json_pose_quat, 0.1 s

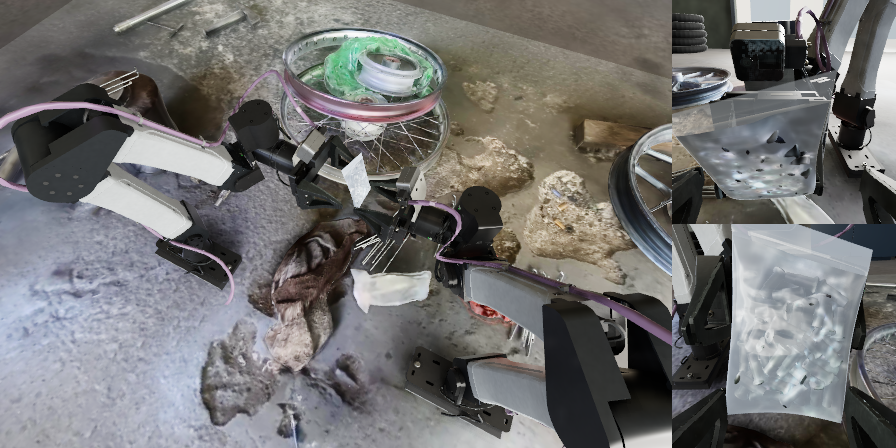R 199 -10 221, -1 100 -4, 100 1 -1, 59. L 193 29 247, -4 -100 3, -100 4 3, 81. Camera -87 -87 714, 39 19 -90, 45 -89 0
{"right": {"position": [0.199, -0.010, 0.221], "rotation": [0.495, -0.512, -0.508, -0.485], "gripper": 0.059}, "left": {"position": [0.193, 0.029, 0.247], "rotation": [0.525, 0.490, -0.496, 0.487], "gripper": 0.081}}

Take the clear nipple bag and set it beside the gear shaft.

{"right": {"position": [0.200, -0.010, 0.221], "rotation": [0.495, -0.513, -0.507, -0.485], "gripper": 0.018}, "left": {"position": [0.205, 0.015, 0.247], "rotation": [0.513, 0.499, -0.488, 0.500], "gripper": 0.082}}
